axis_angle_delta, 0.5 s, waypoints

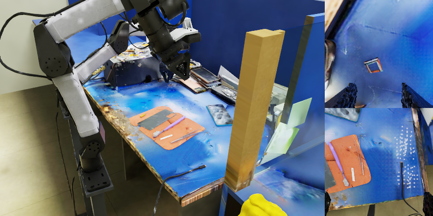R 273 -279 308, 49 -1 -87, -3 -100 0, 94. L 491 231 38, -1 0 -100, -74 -68 1, 47. Camera -76 -936 606, 36 79 -50, 91 -42 0

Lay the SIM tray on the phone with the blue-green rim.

right position: 0.0 0.0 0.0
left position: 1.3 -0.6 -0.1; rotation: -0.18 -0.81 -0.55 3.0; gripper: 4.6
